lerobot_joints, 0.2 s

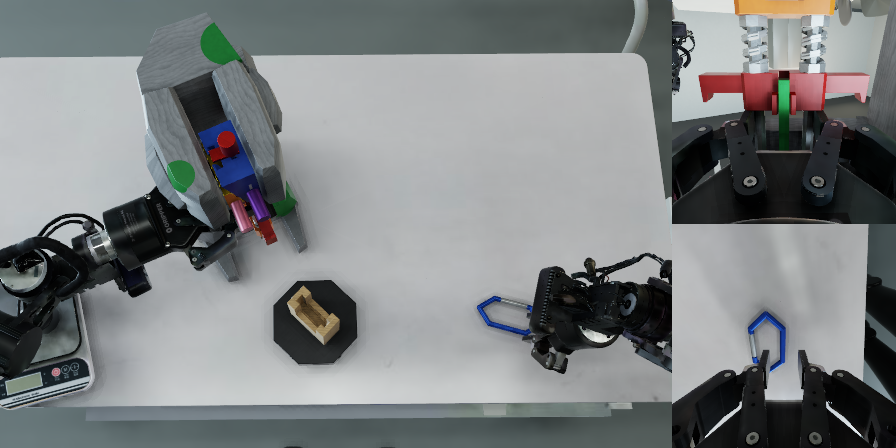R joints 71 -41 -33 78 -122 10 23, 307 -274 65, 6 25 -97, -97 23 0, 32. L joints -46 48 -17 -77 -80 -26 41, 428 131 339, 44 -90 -2, 90 44 -1, 54. Camera 141 18 1183, 28 1 -96, 2 -100 0
{"right_j1.pos": 71.0, "right_j2.pos": -41.5, "right_j3.pos": -32.8, "right_j4.pos": 78.1, "right_j5.pos": -122.1, "right_j6.pos": 9.5, "right_j7.pos": 23.3, "right_grip.pos": 37, "left_j1.pos": -46.4, "left_j2.pos": 48.2, "left_j3.pos": -17.3, "left_j4.pos": -76.9, "left_j5.pos": -79.7, "left_j6.pos": -26.2, "left_j7.pos": 41.3, "left_grip.pos": 62}

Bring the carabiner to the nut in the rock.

{"right_j1.pos": 68.5, "right_j2.pos": -38.5, "right_j3.pos": -32.5, "right_j4.pos": 74.6, "right_j5.pos": -121.6, "right_j6.pos": 8.5, "right_j7.pos": 22.7, "right_grip.pos": 38, "left_j1.pos": -46.6, "left_j2.pos": 48.2, "left_j3.pos": -17.4, "left_j4.pos": -76.6, "left_j5.pos": -79.9, "left_j6.pos": -26.0, "left_j7.pos": 41.5, "left_grip.pos": 15}
